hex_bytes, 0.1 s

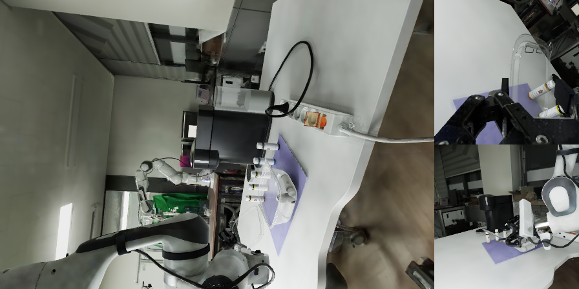R -783 177 178, -83 32 45, 14 -66 73, 57. Camera 310, -81 10 57, 13 99 0

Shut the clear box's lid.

7E587E7B28117C49485D1
